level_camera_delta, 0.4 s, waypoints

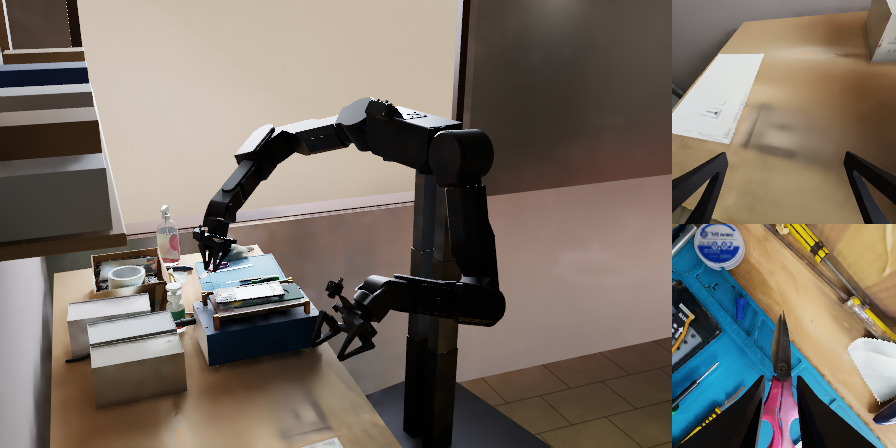R -356 801 1834, -18 91 -37, -91 -1 42, 26. L -15 740 1275, -65 51 -56, -56 17 81, 99. Base. Camera 853, 0 34 94, 100 0 0

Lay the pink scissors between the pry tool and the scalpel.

R565499544500554500474 L500500500500500500500 B500500500
